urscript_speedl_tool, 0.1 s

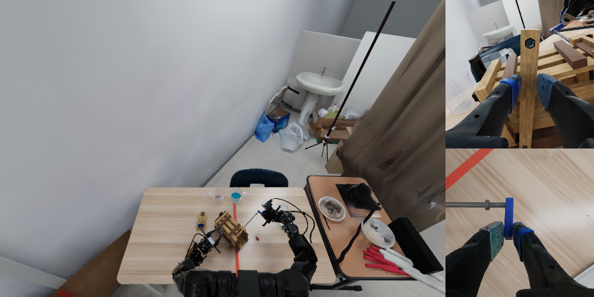R 251 1100 530, -47 73 50, 71 -2 70, 8. L -2 1100 430, 73 -13 67, 67 32 -67, 15. Camera 1221, 0 71 71, 100 -1 0

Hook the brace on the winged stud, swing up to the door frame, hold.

speedl(in_tool([0.000, 0.000, 0.000, 0.00, 0.00, 0.00]), a=5) # right
rq_move(255) # right
speedl(in_tool([0.002, 0.041, -0.003, -0.03, 0.00, 0.36]), a=5) # left
rq_move(255) # left
